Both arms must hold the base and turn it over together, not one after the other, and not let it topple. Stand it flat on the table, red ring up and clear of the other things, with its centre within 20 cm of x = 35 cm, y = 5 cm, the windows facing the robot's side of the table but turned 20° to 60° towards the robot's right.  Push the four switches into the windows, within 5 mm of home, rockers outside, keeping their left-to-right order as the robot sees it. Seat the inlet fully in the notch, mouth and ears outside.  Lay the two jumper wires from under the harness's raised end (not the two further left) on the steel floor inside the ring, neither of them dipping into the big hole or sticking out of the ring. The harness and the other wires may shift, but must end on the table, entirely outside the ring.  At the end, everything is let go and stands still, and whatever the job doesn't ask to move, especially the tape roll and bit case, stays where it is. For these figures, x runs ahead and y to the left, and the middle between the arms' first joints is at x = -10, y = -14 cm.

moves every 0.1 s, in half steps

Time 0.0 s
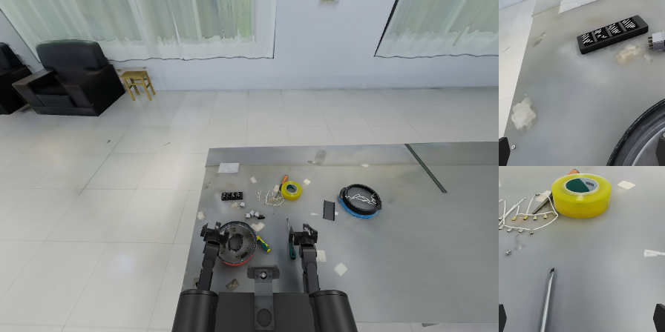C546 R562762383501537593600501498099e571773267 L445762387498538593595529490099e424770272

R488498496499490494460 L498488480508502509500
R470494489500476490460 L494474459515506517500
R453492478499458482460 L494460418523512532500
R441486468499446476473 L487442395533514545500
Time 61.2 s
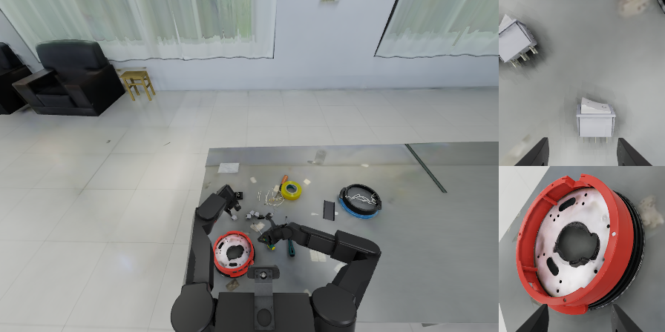C546 R505749362422563506551557564042e615712333 L466778415526594479432503427046e446692363

L489542481497498498500
L490538487
L488530493
L488526498
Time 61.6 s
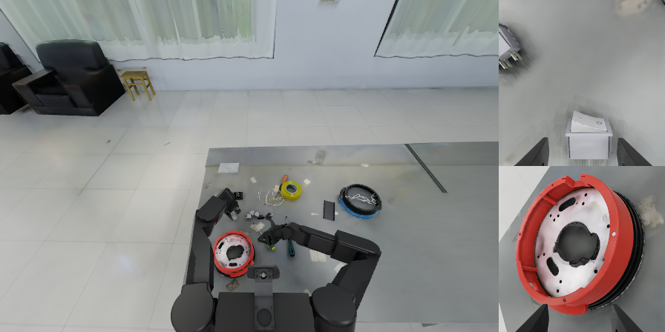C546 R505749362422563506551557564042e615712333 L466784413528594478432503427046e446696363

L487522500
L496520499
L495518496
L491518495
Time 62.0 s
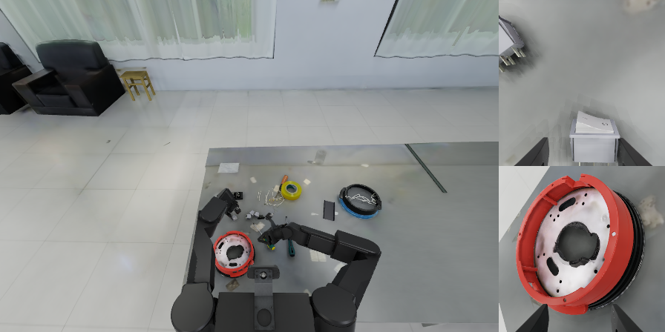C546 R505749362422563506551557564042e615712333 L467785414529593478433504426046e448697363

L489514494
L489514494
L492512494
L491512495
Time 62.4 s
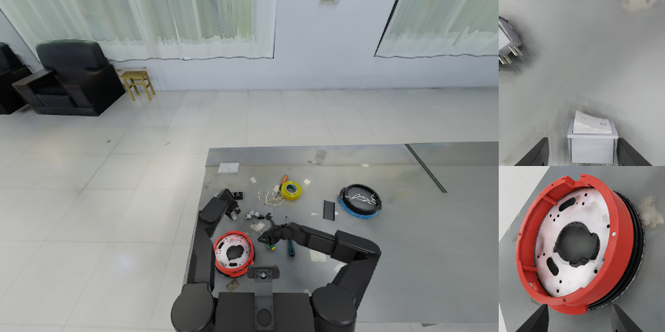C546 R505749362422563506551557564042e615712333 L466786414529593478433503426046e448698363

L492510494499500502460
L494506498500502500460
L498502499500502500468
L496502499500500500475
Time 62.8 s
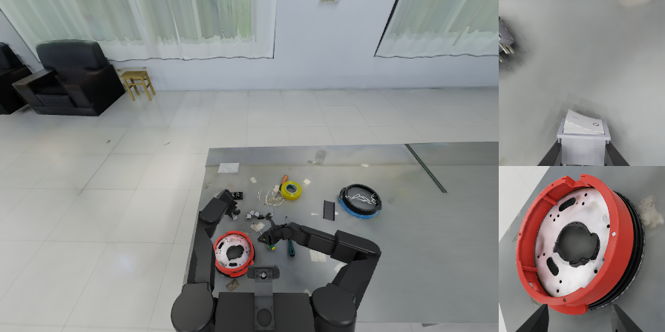C546 R505749362422563506551557564042e615712333 L466786414528593478432503426025e448698363

L498502499500500500475
L497500500500500500475
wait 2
L497492500
L497484500
L498462503
L493446509
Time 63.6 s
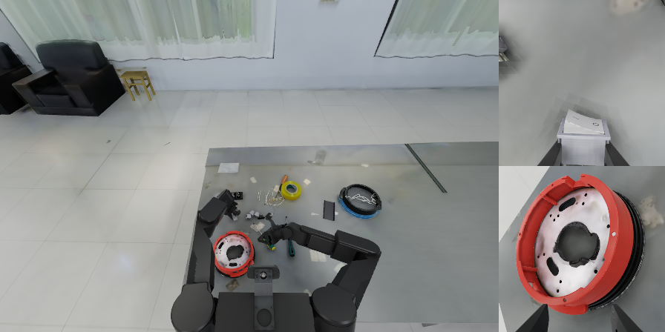C546 R505749362422563506551557564042e615712333 L466785412527593476432501427025e446697363

L491442518
L495450516
L498474506
L498486503
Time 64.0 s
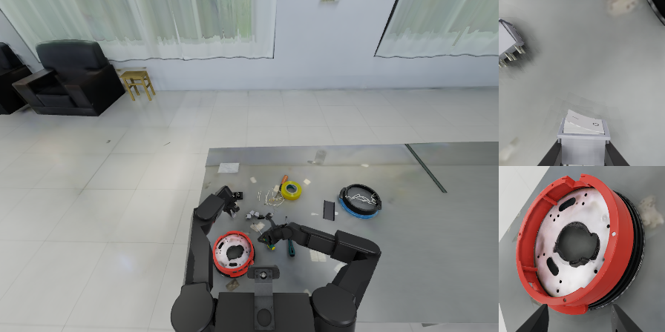C546 R505749362422563506551557564042e615712333 L465779414527594477431502427025e444692363

L498488506
L498488506
L498488506
L498488506
L499490504
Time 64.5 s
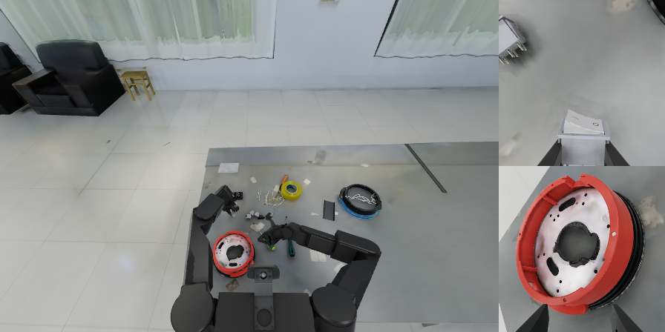C546 R505749362422563506551557564042e615712333 L464778414527594478432502427025e443692363

L500496503
hold
hold
hold
R500498497 L511490483508496493490
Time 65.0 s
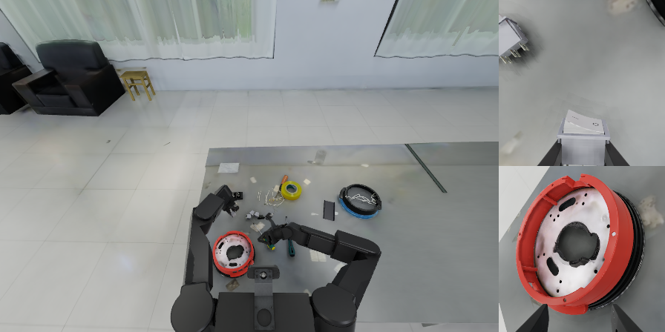C546 R505749362422563506551557564042e615712333 L465778415527594480433504426025e440691362

R500498497501500498500 L522478469514494488490
L538446433524496473490
L562428416535494466490
L576424392540496460490
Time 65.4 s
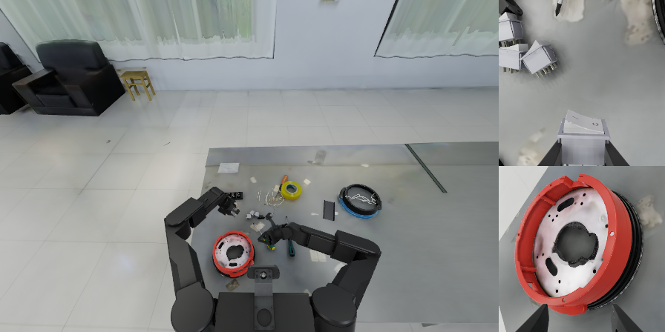C546 R506750362423563507552557563042e615712333 L470768408541591502443527423025e413692353

L582436371541496458490
L578438367544494458490
L575438368545492459490
R494498501 L576448366544494461490e433588401
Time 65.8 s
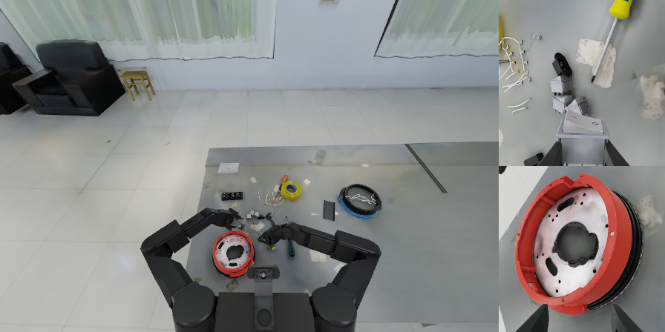C546 R506750362423563507552557563042e615712333 L480758392558575532460560431025e392705336

R489500504 L576464363540496463490e460592412
R479502514 L559476394531498471490
R468502521 L541482417519500479490
R462502526 L517486465512498492490
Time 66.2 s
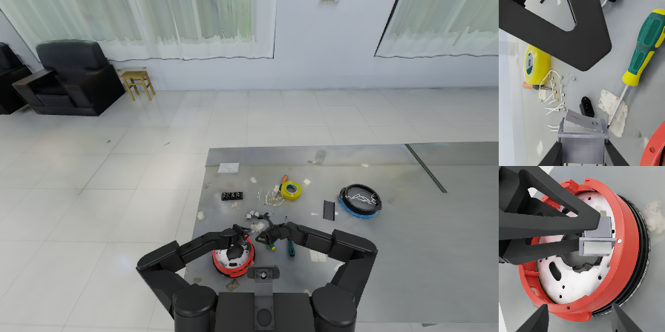C546 R502749362422562506551557564042e612713335 L493751372570551550479582446025e386719323

R468506531 L505498484
R478508528 L499504494
R483506522 L500504497
R490506515 L498504496
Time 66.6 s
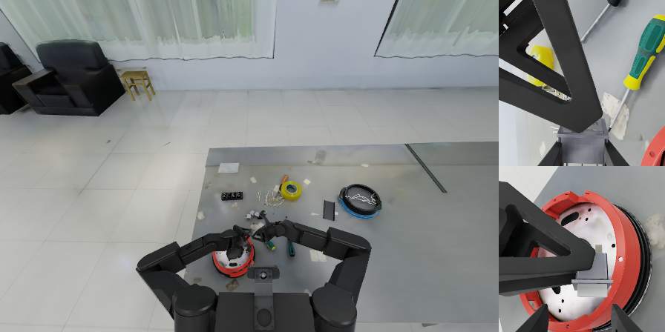C546 R498750366422562506551557564042e609714338 L493751371571550550479582447025e386720322

R493504512 L500504497
R495504509 L500504497
R495504509 L500504497
R495504509 L500504497
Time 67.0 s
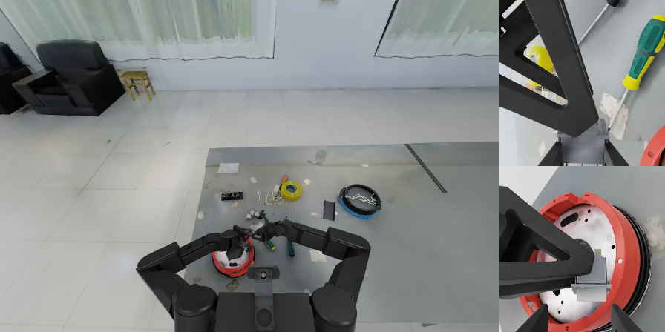C546 R498750366422562506551557564042e608714338 L493751371571550550479582447025e386720322

R495504509
R498502506
hold
hold
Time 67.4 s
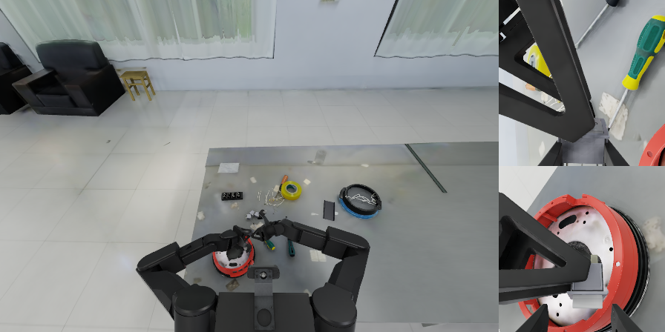C546 R497750367422563507552557564042e608714339 L493751371571550550479582447025e386720322

hold
R498504503
R495508503500502503500
R493510505
R492512504
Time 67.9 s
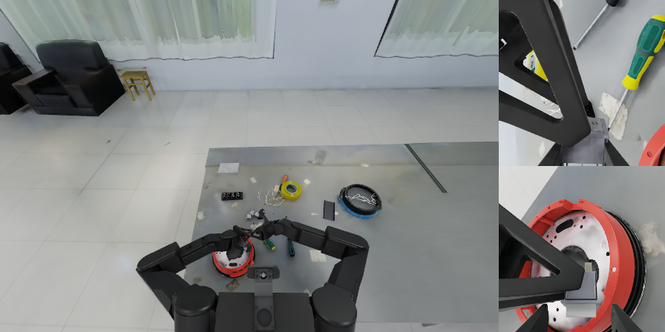C546 R497750369422562508552556564042e607714339 L493751371570550550479582447025e386720322

R493512502
R493512499
R493510499
R494508498
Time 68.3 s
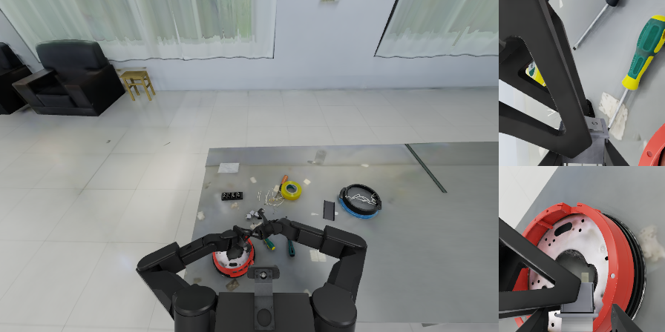C546 R495751370422562508552557564042e606714340 L493751371570550550479582447025e386720322

R498508496
R499506494497500500460
R499506494497500500460
R499506494499500502473
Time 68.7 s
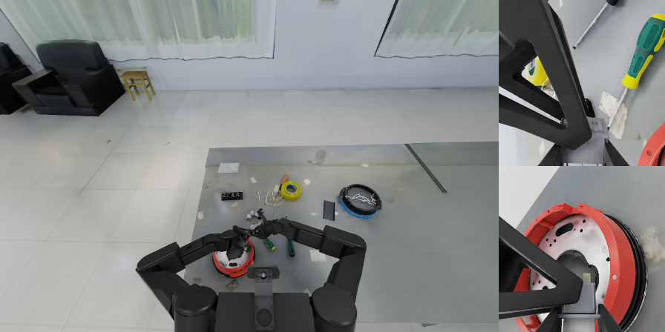C546 R495751369422562508552557564024e605715340 L493752371570550550479582447025e386720322

R499506494499500502477
R501506496497502500477
R502504497498500499477
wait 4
L502498501500500500520
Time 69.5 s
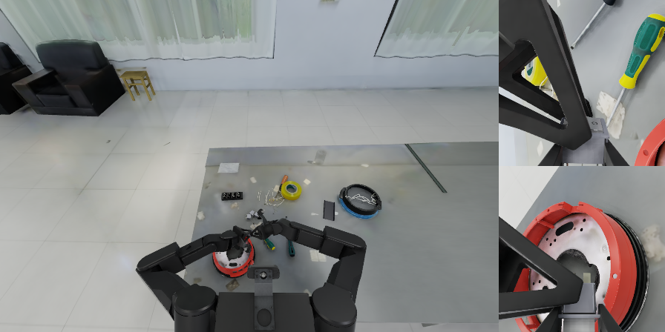C546 R495752369422562508552557564024e605715340 L493752371570551550478582447025e386720322

L500498500498500499520
L500500500498500499518
hold
R500496503
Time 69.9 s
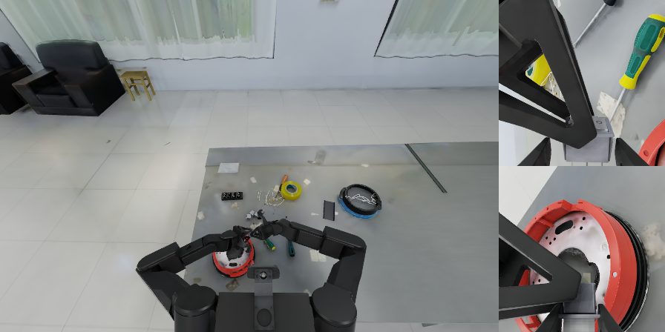C546 R495752369422562507552557563024e605715340 L493752371570551550479582447043e386720322

R500496503
R500496503
L489490494
L480480487
L453464483
L430456485
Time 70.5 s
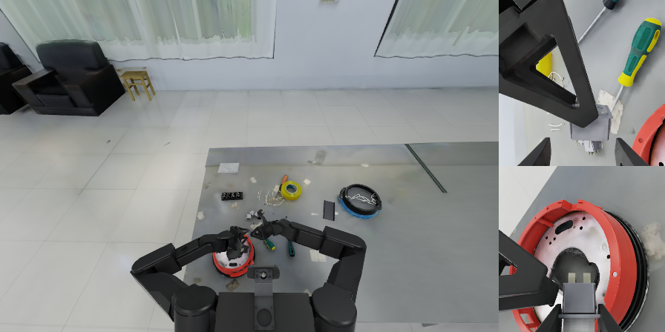C546 R495752369422562507552557563024e605715340 L490749368571551549479581446043e383718319

R501498483505506497490 L422462504
R505496465512512494490 L429474518
R475506406523518490490 L456494529493496505500
R458526369531528484490 L473504540485492509500
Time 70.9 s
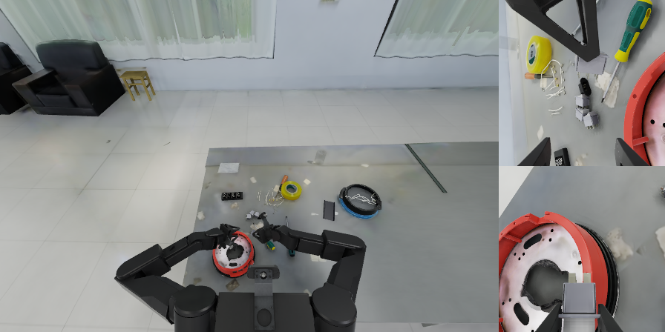C546 R498754370431566530568544558024e605716339 L478744368571553547478580444043e375708312

R424532319524516486490 L485506570470486512500
R403520310526510490490 L493510589458484515500
R415522327527516488490e270672452 L498512608459484516500
R441520381511504493490e365640425 L494512572474488510500
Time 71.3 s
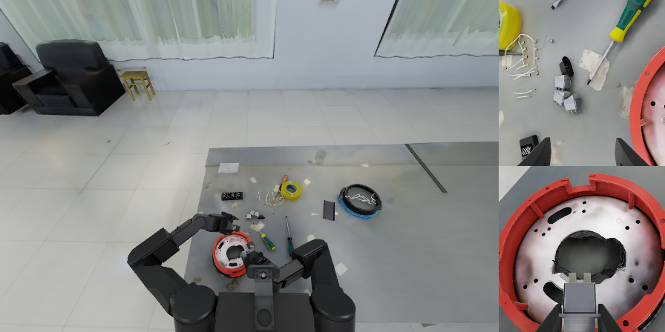C546 R485757342445562556581523554024e570739341 L476746383561571535477558422043e384705327

R467550387515528484490e410700308 L492524568472486513500
R455570364526538474490e410724208 L502538558455486518500
R439580336531550471490e392708142 L517536591452482518500e592484596
R458602367517550470490e415640196 L525538587452480515500e603482595
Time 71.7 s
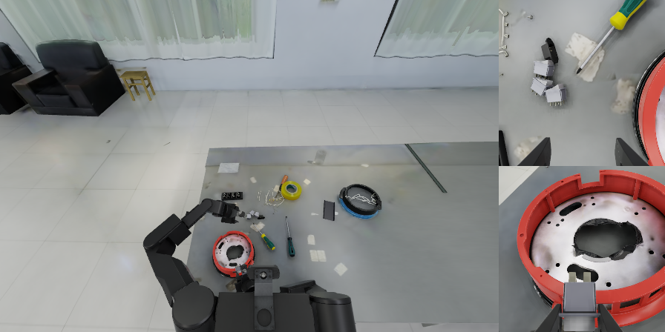C546 R478763323461552576591509540024e558766309 L478751394550585515480529406043e396702341

R470608412507536472490e444564294 L516556582451478520500
R484580485500514484490 L508550563462484518500
R498540542503506493490 L504532552476486514500
R498510544e505500504 L497514526487492507500
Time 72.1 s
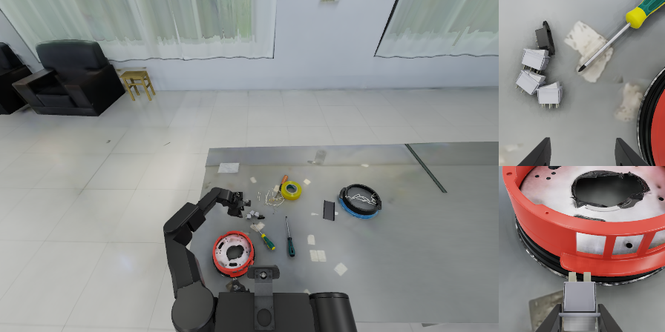C546 R475775317474554580595500531024e552773289 L481758402543590498486505401043e412699352

R496506525e506504474 L492510517495496506500
R503508502494504501490 L498502506
L503500502
R501498506 L507498501
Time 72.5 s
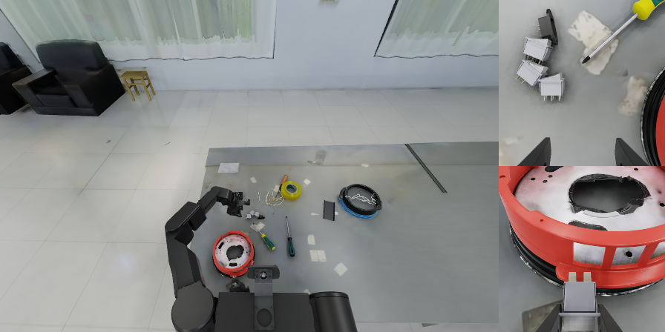C546 R474776320475554581595499531024e553774286 L480760404540591497488503401043e413698353

R500500503 L506498499
R500500503 L504498501
hold
hold
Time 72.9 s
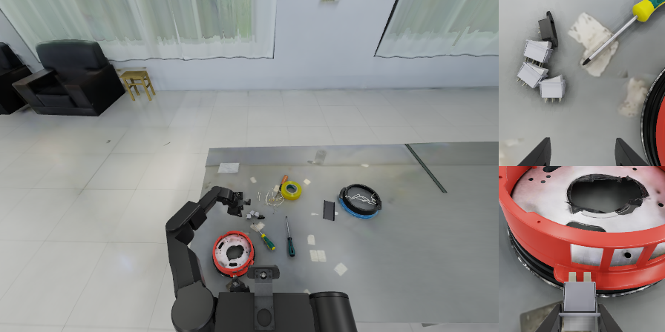C546 R475777321475554581595499530024e553774286 L480759404540592497487503401043e414698354

hold
hold
R499494494500500503490
R500488490
R499486494503498502490
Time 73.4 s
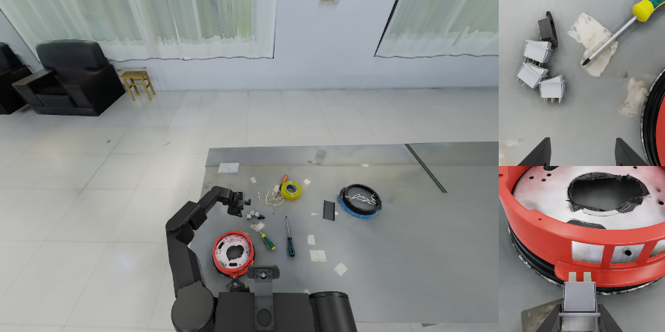C546 R475776320475554580595499530024e553774285 L480759404540592497487502401043e414698354

R500484503505500504490e505502478
R501488508e505502481
R503498505
R499496504
